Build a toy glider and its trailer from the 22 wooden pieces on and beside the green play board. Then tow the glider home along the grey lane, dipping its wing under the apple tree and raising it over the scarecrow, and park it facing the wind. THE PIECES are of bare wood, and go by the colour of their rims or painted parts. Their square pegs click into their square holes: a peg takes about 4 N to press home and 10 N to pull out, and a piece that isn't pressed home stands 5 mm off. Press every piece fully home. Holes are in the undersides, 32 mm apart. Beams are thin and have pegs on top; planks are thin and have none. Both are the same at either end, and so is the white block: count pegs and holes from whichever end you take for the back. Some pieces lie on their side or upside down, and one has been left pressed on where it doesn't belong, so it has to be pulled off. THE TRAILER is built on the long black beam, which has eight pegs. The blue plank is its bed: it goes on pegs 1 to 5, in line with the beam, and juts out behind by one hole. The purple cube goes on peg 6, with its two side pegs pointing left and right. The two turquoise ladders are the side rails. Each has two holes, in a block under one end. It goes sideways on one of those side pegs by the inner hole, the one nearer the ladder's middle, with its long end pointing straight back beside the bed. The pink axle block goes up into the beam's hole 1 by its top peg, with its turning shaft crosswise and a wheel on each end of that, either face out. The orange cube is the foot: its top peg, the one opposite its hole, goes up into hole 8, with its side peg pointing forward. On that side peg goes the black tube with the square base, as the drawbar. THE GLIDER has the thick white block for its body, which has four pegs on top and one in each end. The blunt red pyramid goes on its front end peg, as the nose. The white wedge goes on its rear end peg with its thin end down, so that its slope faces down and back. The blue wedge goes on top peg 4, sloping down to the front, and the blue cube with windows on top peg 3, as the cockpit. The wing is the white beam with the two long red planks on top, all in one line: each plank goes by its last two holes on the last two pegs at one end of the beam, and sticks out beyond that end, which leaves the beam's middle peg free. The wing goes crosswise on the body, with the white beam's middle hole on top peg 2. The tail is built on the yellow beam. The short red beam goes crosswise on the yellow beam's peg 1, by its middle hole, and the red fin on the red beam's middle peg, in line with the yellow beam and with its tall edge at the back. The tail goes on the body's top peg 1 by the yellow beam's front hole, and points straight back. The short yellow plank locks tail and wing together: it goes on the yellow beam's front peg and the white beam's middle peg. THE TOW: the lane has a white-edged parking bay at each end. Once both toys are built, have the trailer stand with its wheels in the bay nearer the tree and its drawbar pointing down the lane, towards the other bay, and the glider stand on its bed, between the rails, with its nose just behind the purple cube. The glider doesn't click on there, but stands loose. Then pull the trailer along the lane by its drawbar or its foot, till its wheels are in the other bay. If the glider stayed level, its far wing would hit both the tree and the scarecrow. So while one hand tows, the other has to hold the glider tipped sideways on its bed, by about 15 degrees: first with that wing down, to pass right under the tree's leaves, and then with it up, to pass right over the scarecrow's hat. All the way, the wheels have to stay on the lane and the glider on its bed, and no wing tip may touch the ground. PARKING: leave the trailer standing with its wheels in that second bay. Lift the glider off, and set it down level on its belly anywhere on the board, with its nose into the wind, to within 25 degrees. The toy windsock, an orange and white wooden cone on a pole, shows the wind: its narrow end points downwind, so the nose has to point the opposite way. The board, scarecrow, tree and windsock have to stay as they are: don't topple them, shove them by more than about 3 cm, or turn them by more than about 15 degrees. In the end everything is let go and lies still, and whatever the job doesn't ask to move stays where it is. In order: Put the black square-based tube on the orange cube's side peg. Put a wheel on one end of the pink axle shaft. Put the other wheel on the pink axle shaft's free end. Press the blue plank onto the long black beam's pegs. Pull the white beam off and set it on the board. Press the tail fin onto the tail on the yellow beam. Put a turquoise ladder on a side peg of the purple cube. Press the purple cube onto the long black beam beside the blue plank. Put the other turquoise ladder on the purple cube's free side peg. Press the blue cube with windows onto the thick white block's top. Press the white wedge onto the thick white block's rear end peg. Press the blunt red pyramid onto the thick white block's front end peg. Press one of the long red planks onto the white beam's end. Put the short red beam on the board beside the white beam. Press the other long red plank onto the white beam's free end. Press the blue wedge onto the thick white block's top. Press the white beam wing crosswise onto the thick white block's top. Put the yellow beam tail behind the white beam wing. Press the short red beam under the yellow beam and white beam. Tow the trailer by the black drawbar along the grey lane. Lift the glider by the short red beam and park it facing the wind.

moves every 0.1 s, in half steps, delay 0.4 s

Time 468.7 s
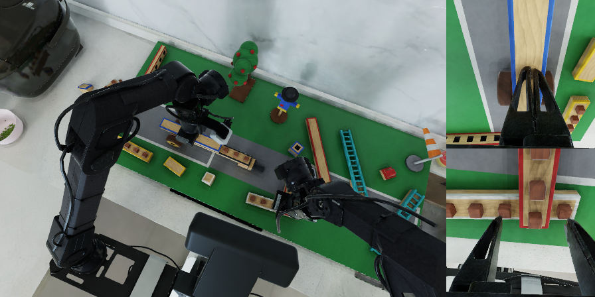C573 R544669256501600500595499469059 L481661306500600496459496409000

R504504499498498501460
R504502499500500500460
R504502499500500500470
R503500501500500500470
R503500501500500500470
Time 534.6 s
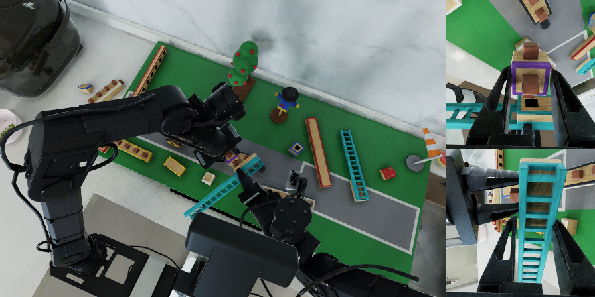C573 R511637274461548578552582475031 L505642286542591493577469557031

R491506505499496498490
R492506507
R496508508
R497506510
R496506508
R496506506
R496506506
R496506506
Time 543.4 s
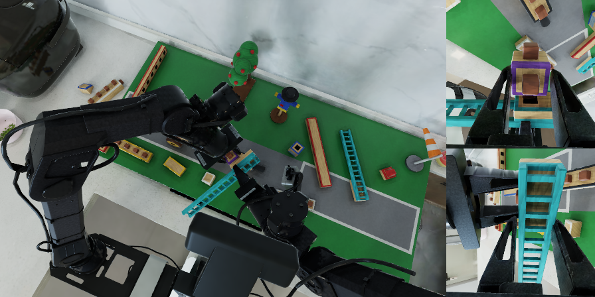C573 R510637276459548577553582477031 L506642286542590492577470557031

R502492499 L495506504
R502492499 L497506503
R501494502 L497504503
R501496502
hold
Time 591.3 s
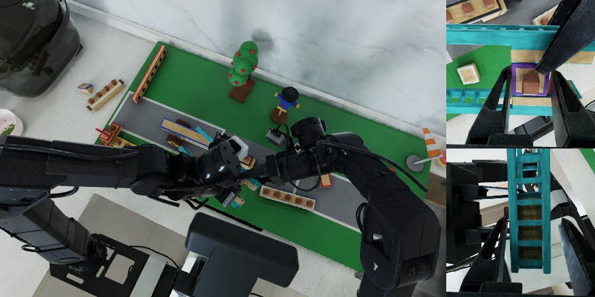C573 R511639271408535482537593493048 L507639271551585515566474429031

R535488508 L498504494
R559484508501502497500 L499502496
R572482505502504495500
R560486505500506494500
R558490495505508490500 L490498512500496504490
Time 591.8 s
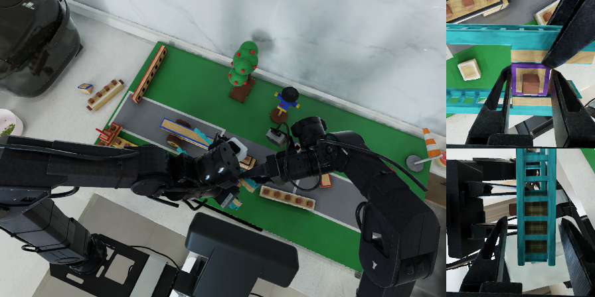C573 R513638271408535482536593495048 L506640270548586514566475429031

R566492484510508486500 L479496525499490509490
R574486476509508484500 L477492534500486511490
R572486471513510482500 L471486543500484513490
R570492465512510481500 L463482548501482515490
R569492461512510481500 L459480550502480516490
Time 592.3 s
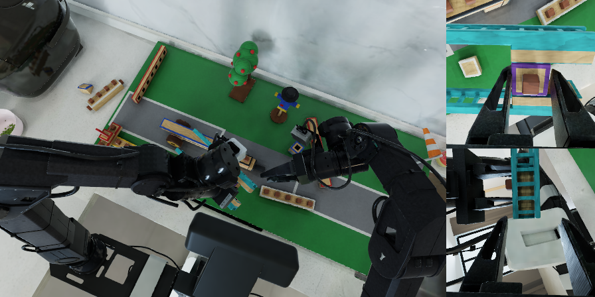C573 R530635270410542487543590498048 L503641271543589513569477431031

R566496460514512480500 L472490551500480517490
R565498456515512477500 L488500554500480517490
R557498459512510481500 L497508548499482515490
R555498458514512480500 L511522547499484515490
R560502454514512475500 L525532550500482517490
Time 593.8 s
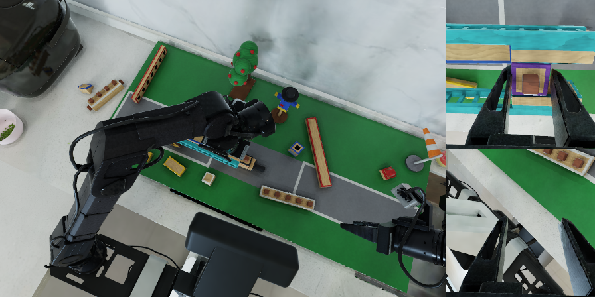C573 R571635244441577525580559508048 L503652296505598520591503459031

R517498487504504494500 L499502503
R515496488504502494500
R515498488502504495500 L498498505
R513498489502504495500 L498498505
R513498489502504495500 L497498503
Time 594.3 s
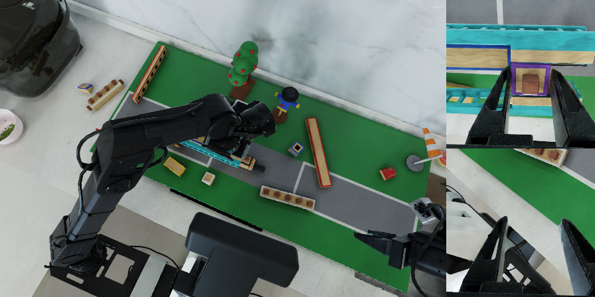C573 R577636240448580531585552508048 L504654297505598520592504461031

R511498489
R504498494
hold
hold
hold
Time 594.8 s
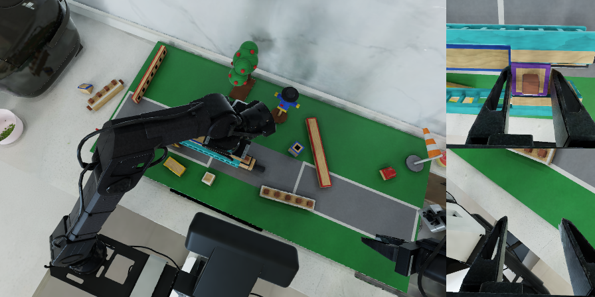C573 R581636238452581533587549507048 L503654297505598521592504461031

L498504501
L494506502503500501490
L494512502
L497514499
L497514499
L498512501
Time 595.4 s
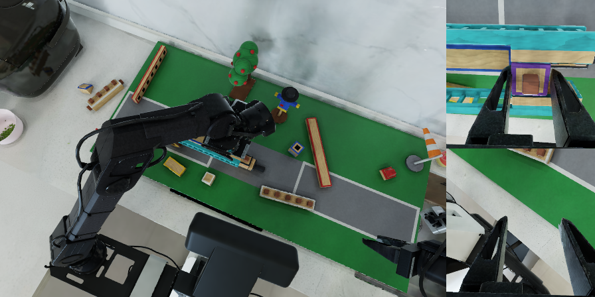C573 R580635238452581533587549507048 L503655298505597522592504461031

L500510500
L501510497498502501490
L500510496
L501510497
L501510497
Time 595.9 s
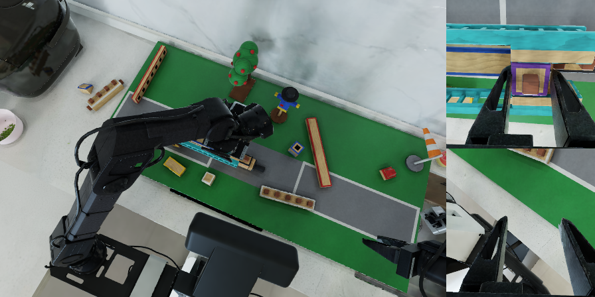C573 R580635238452581533587549507048 L503657298504597522592505461031

L501510497
L501508497
L499506498
L499504498
L499504498
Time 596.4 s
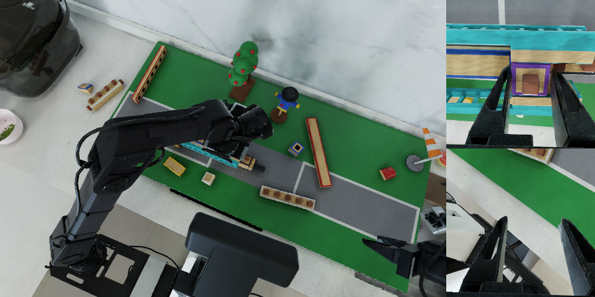C573 R581635238452581533587549507048 L503658298504597522592505461031

hold
hold
hold
L499510498
L499516496499502503490
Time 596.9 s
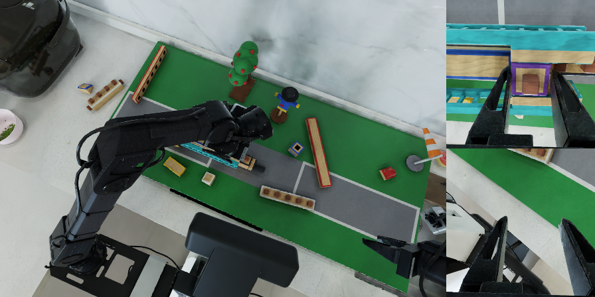C573 R581635238452581533587549507048 L503659297504597522592505461031

L497516497
L496516495497500503490
L494520496498500505490
L494518496
L494520496498500505490
L494520496496500506490
L494518496498500505490
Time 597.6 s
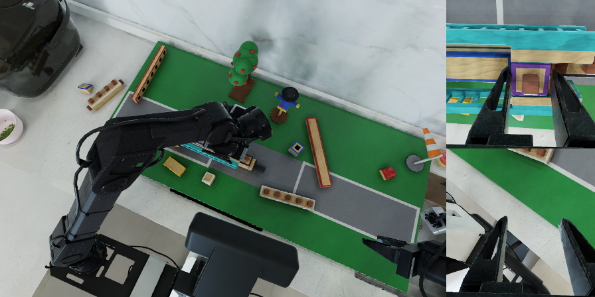C573 R581635238452581533587549507048 L503660297505597522592505460031

L496516495
L496516495
L496516495
L496516495
L496516495
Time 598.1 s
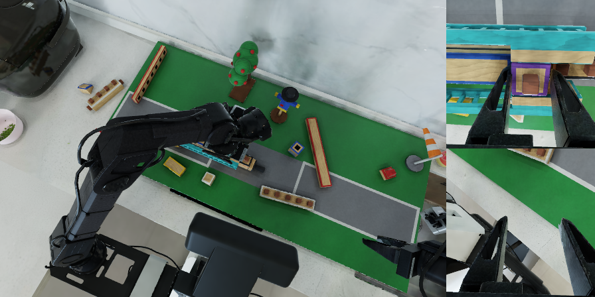C573 R581635238452581533587549507048 L503661297504598522592505460031

L496516495
L496514495
L496514495
L496514495
L496514495
L496514495
L496514495
L500506500498500501490
L501496504501498497490
L501498504502498499519
L499498503500498500519
L501498502500498500516
L501494504
L500494504
L500494504
L499496503
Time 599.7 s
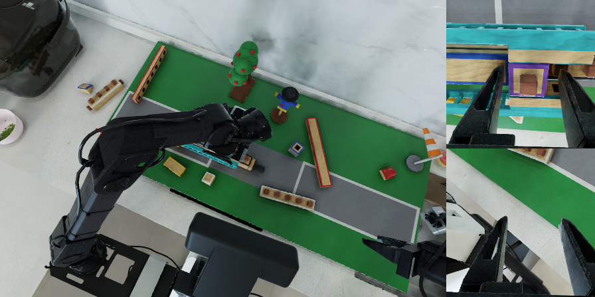C573 R581635238452581533587549507048 L503662297504598521592505461048

R498504511503504497500 L500470496
R494510524504510492500 L500444487
R492514535505510490500 L493428486500504496500
R493516543506510487500 L487420483501506491500
R495514538505508490500 L484434487502504493500
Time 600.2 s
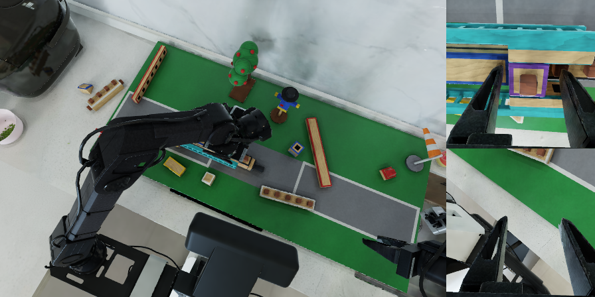C573 R581636239454582536588548503048 L501660297502598521592507462049

R496516546507510489500 L469448490501506491500
R500520558508516486500 L450456493502508489500
R496516551508510488500 L447466494501506491500
R493518554506514487500 L442472500503504490500
R494524564506520483500 L438478500505506490500
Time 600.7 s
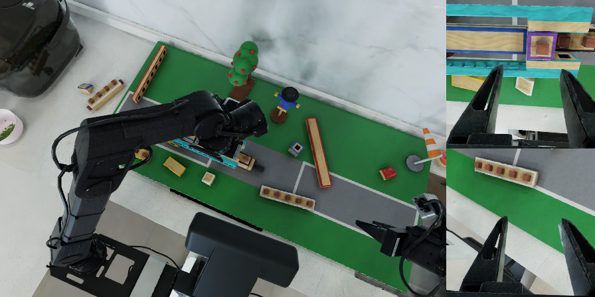C573 R581640250469584544592539491048 L496646294507597521591503458049

R488520554506512487500 L444488498504506494500
R480524548505514490506 L441488501507506491500
R478526555505520485506 L435490503508508488500
R473524548504512488500 L436492500507506491500
R468526540503512490500 L437490502510506492500
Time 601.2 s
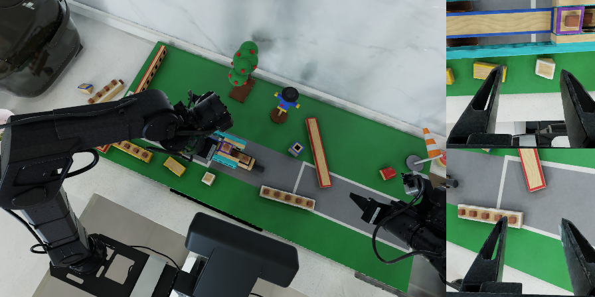C573 R581643263486584552594528480048 L483641294514596523589498454049

R468524540504518488500 L432492502514510491500
R463524539504514488500 L428496501514508491500
R456528538504514488500 L428490501516506492500
R449528540505518485500 L426488502519508493500
R451526535504514488500 L439490502515508494500
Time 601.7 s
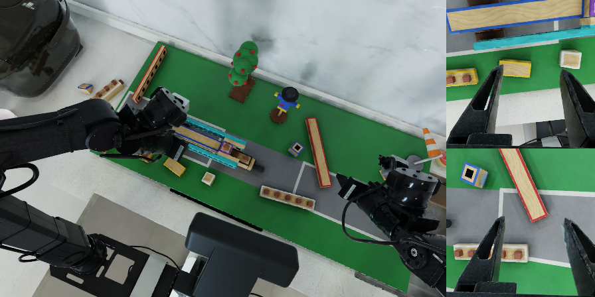C573 R577648275509581557591517462054 L467639295525592530583495445049

R444526534504514488500 L449488502513502495500
R441526535507520485500 L458488501514504497500
R437526530504514488500 L465490498510504498500
R439528525502510489500 L483492500
R446522522503512490500 L496496501
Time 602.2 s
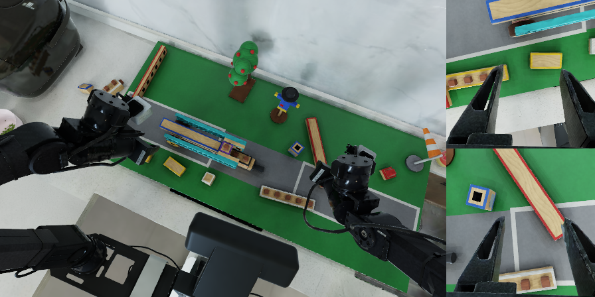C573 R569653282528577557585508447054 L453637296531587538580498439049

R449522519504510492500
R459518515501508491500
R470512511500504494500
R476512511500502496500
R483512511503504497500
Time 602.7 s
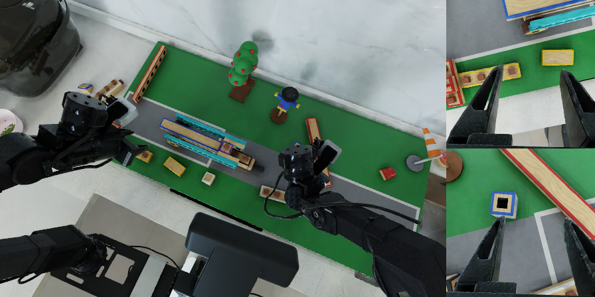C573 R557658288543571556577503436054 L449636296532585541579500438049

R482514509500504496500
R482514509
R482512509501502497500
R486510507501504497500
R485510506
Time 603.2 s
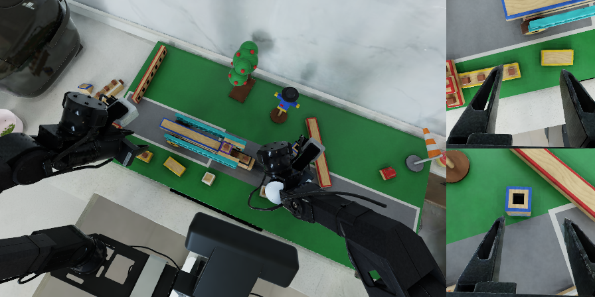C573 R553661291549568554574500432054 L449636296532585541579500438049

R489508504
R493504503
R494502502
R494502500
R494502500
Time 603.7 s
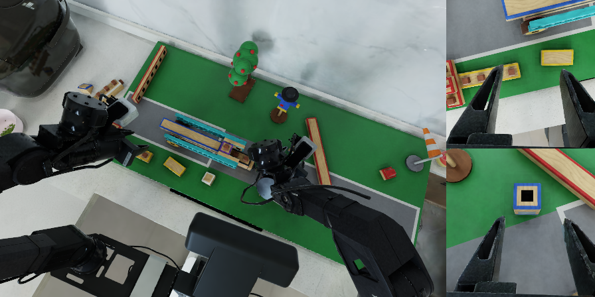C573 R551663292551567553572500431054 L449636296532585541579500438049

R496504500
R496502500
hold
hold
hold
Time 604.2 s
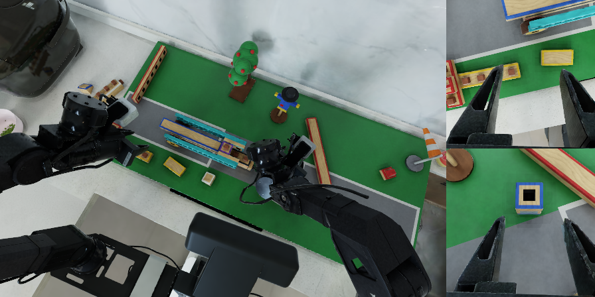C573 R550663292551567553572500431054 L449636296532585541579500438049

hold
R507510508499502498500
R515522516
R518530521
R525532521
R522524518
R518520515
R512512510
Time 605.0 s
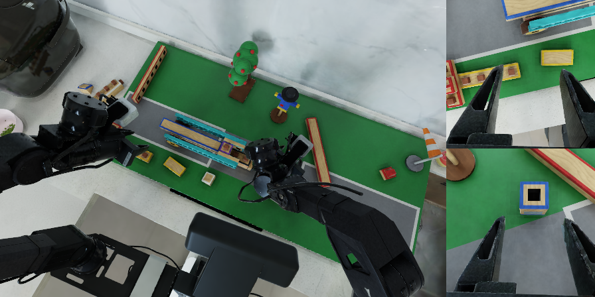C573 R551666294552567553572499431054 L449636296532585541579500438049

R509508507
R506504504498500501460
R505502502498500501460
R505500502500500500460
R504500500500500500470
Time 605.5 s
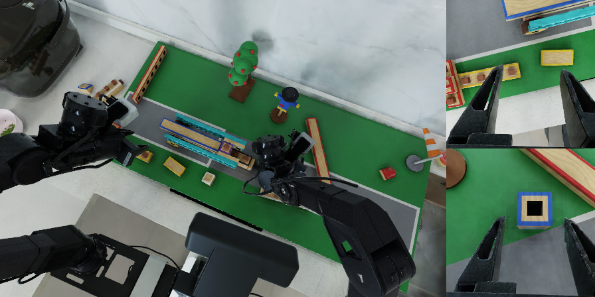C573 R554670297552567553572499430047 L449636296532585541579500438049

R504502500500500500470
R504502500500500500470
R496476500500500504490 L505498502493494494500
R485450501500500511490 L510496505487486488500
R469434507502502523490 L512494510482480485500
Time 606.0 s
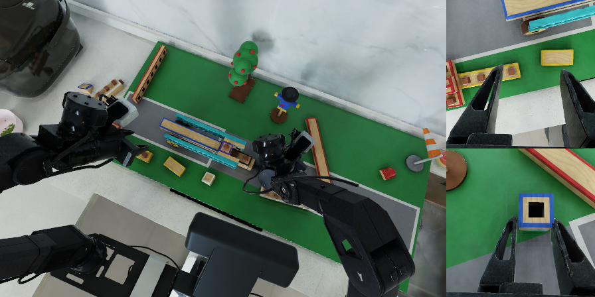C573 R554670298552567553572499430030 L449636296532585541579500438049

R454422515506502534490 L516494513478480482500
R464444511505500526490 L511496511485486489500
R464448511504502526490 L509494512485484489500
R453446511500502534490 L512492510480478482500
R466456511502500523490 L509494512488484490500
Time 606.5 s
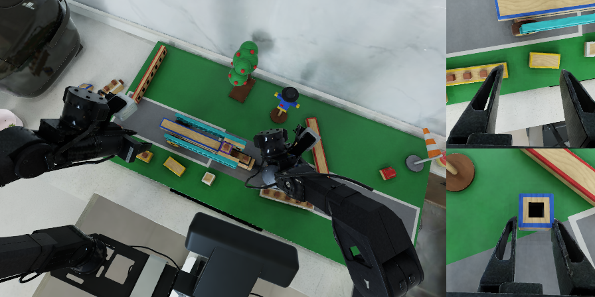C573 R549661298542575551570509429030 L452635297538586534584483449049

R466458511505502524490 L508496510486486490500
R455458506502502533490 L514494510478480482500
R445448512504502539490 L514492514477476479500
R443448513505502541490 L514492514478476481500
R445454512502502540490 L512490515478474481500
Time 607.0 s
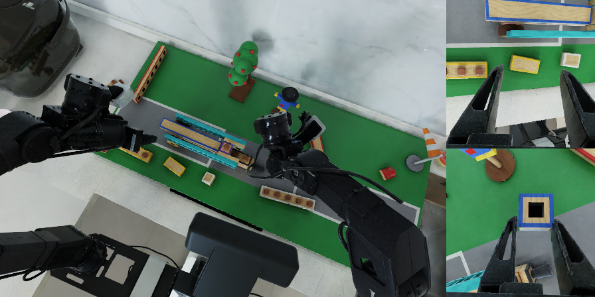C573 R542652300526582550565523428030 L455634298544585528587468463049

R447458511502502540490 L514490514475476479500
R445464512502502540490 L513492512475476479500
R444468510501502538490 L514494514476476481500
R444472510501502538490 L514492514478476481500
R444476510502502540490 L514490514478476481500
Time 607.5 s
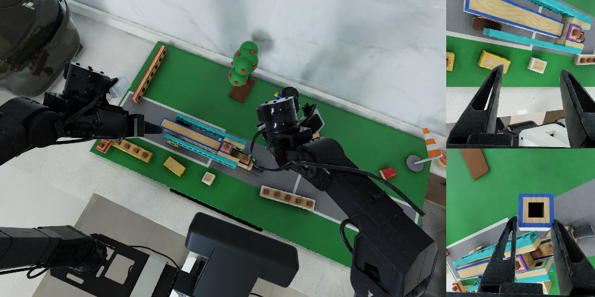C573 R529642302497586551551546427030 L459632300555581520583446491049

R446480510502502540490 L514490514478476481500
R446484510501502538490 L515492516478476481500
R447488507500502539490 L515492516478476481500
R445490508500502539490 L516494513477476479500
R447496507500500539490 L516494513477478479500
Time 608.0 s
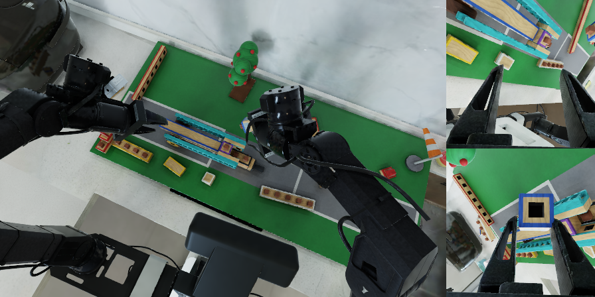C573 R515635305468579553530561427030 L463630302565574516571433523049

R447500507501500538490 L516498513478478481500
R449506506500502539490 L518498515478476481500
R453506505498502535490 L519498510478480482500
R468506501500500522490 L512500504487488488500
R472504500500500517490 L512502504489490489500
